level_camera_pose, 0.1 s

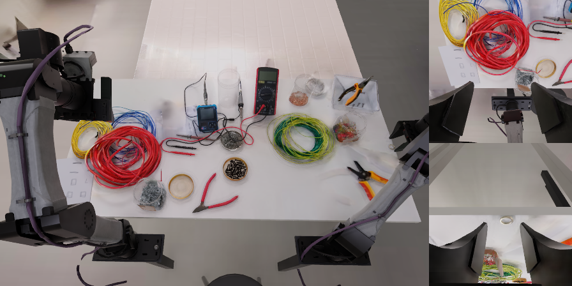R 641 820 449, 4 100 0, -1 0 -100, 50. L -319 530 376, 0 87 49, 100 2 -4, 87. Camera 843, -2 87 49, 100 2 0
R660705362504600500499500400050 L420633344500587549600502496087

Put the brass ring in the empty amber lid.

R659705362503600499499499400050
